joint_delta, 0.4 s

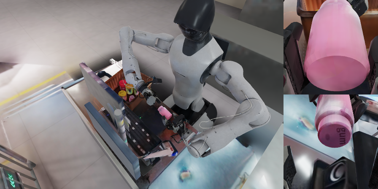R joints -150 43 132 -114 -47 2 -35, 360 20 295, 9 99 -8, 77 -2 64, 70. L joints 162 40 -129 -88 43 -45 71, 375 117 278, -8 -99 9, -99 9 9, 52. Camera 838 386 1092, -44 -46 -77, -72 69 -1

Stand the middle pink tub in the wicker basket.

R463556526527522529518498 L500500500500500500500460
